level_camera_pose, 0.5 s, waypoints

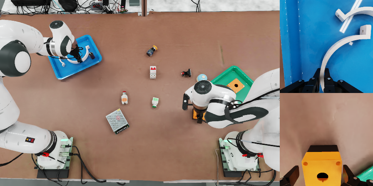R 328 1008 243, 24 97 -5, 16 1 99, 89. L -444 1034 632, 0 100 0, -48 0 88, 11. Camera 1064, -2 94 35, 100 3 0
R582752311524597495516501599089 L389758408500600500452500588011

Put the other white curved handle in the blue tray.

R581756312525597496516500599089 L389759409500600500452500588000
